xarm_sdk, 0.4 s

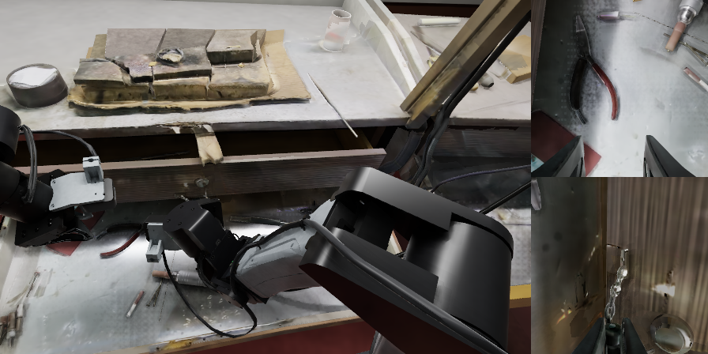R 348 21 94, 86 16 -49, 50 0 87, 12. L 309 203 148, 6 -31 -95, -99 -15 -2, 38. Camera 46 -5 615, 55 -20 -81, -21 -97 10
right.set_servo_cartesian([348.4, 20.8, 94.2, 119.4, -4.3, 98.2])
right.set_gripper_position(100)
left.set_servo_cartesian([309.2, 203.5, 147.9, -179.1, -18.4, -81.7])
left.set_gripper_position(328)

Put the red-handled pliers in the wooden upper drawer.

right.set_servo_cartesian([362.2, 12.0, 92.9, 119.3, -2.7, 96.7])
right.set_gripper_position(0)
left.set_servo_cartesian([306.9, 207.1, 99.7, -180.1, -22.9, -81.3])
left.set_gripper_position(340)
